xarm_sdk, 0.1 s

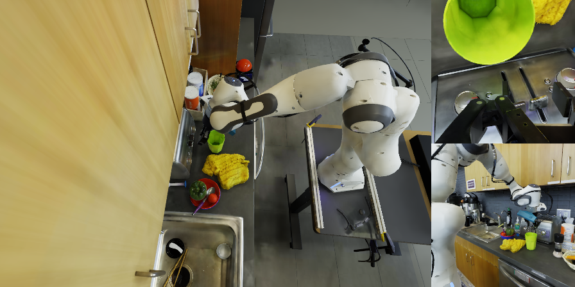R 633 -78 276, 36 22 -91, 8 96 26, 52. Camera 532 422 1226, 3 -45 -89, -100 -6 -1
arm.set_servo_cartesian([633.1, -77.9, 276.0, 164.0, 19.2, 170.0])
arm.set_gripper_position(515)

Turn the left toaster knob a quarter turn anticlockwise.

arm.set_servo_cartesian([643.4, -44.8, 281.0, 149.1, 16.8, 165.9])
